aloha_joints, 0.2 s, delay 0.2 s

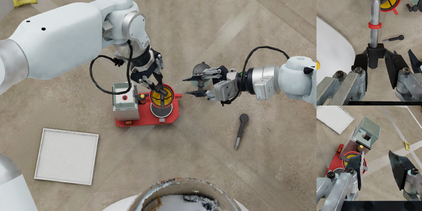R joints 22 33 -96 90 23 35 -11, 438 -96 312, 17 86 -47, 84 12 53, 34. L joints -50 -74 103 -83 131 2 -56, 431 -12 361, -26 -26 -93, 74 -67 -1, 22. Camera 102 24 1435, 25 -3 -97, -11 -99 0
[-0.865, -1.295, 1.794, -1.442, 2.293, 0.030, -0.975, 0.23, 0.392, 0.568, -1.680, 1.575, 0.401, 0.608, -0.184, 0.36]

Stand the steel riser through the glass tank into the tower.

[-0.844, -1.277, 1.756, -1.443, 2.324, 0.008, -0.993, 0.00, 0.276, 0.514, -1.558, 1.596, -0.003, 0.682, 0.072, 0.34]
